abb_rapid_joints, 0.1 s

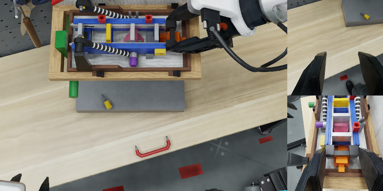R joints -77 -59 40 3 49 40 53, 329 -39 282, 16 80 -58, 98 -22 -4, 41. L joints 34 59 10 -29 -47 9 -6, 191 231 138, 74 -27 -61, -35 -94 -1, 41. Camera 116 59 791, 26 -6 -96, -24 -97 0
T_ROB_R: MoveAbsJ [-76.9,-59.3,40.2,3.5,49.2,39.9,52.7], vmax, fine, tool0;
T_ROB_R: g_MoveTo 41.3;
T_ROB_L: MoveAbsJ [33.8,59.4,10.4,-29.1,-46.6,9.1,-6.4], vmax, fine, tool0;
T_ROB_L: g_MoveTo 41.4;

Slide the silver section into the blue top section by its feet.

T_ROB_R: MoveAbsJ [-76.9,-59.2,40.2,3.5,49.2,39.8,52.6], vmax, fine, tool0;
T_ROB_R: g_MoveTo 54.6;
T_ROB_L: g_MoveTo 41.6;
